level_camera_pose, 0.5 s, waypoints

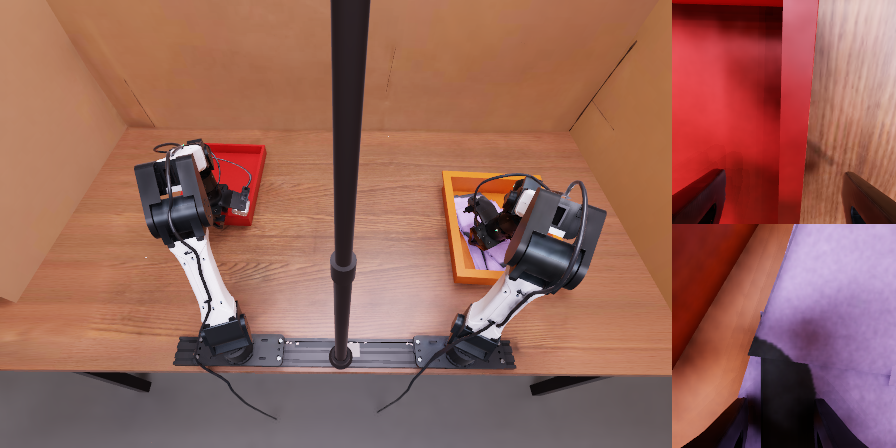R 391 811 485, -14 95 27, 87 -1 50, 31. L -327 814 557, 0 100 0, -3 0 -100, 55. Camera 845, 0 84 55, 100 0 0
R598703371486595527587499550031 L418704389500600500497500400055

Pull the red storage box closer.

R596704370483594529587500550026 L419705388501600498497498400050
